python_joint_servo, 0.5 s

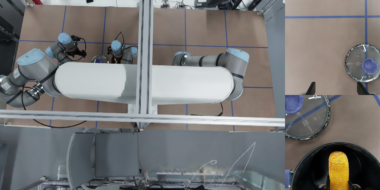R joints 20 -13 51 -86 104 16, 390 204 67, 0 -1 -100, 86 -51 0, 35. L joints -56 -79 -119 -104 -126 -45, 385 544 169, 0 0 -100, -1 -100 0, 87. Camera -248 11 1616, 21 -1 -98, 2 -100 1
right.servo_j([0.354, -0.230, 0.892, -1.497, 1.814, 0.278])
right.gripper.move(0.035)
left.servo_j([-0.973, -1.372, -2.079, -1.811, -2.200, -0.778])
left.gripper.move(0.087)

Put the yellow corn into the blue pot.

right.servo_j([0.341, -0.217, 0.771, -1.382, 1.807, 0.288])
right.gripper.move(0.000)
